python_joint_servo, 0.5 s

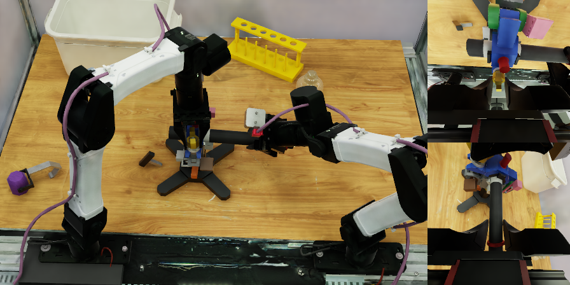R joints 33 65 29 6 -33 -52, 239 -64 139, 31 85 -42, 86 -6 50, 32. L joints -44 102 95 -82 1 -49, 200 70 176, 0 -2 -100, 10 -100 2, 27. Camera -668 0 1199, 64 2 -77, 3 -100 0
right.servo_j([0.584, 1.143, 0.514, 0.096, -0.576, -0.900])
right.gripper.move(0.032)
left.servo_j([-0.777, 1.780, 1.662, -1.435, 0.012, -0.860])
left.gripper.move(0.027)

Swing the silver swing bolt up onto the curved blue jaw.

right.gripper.move(0.000)
left.servo_j([-0.764, 1.789, 1.676, -1.441, 0.049, -0.847])
left.gripper.move(0.000)
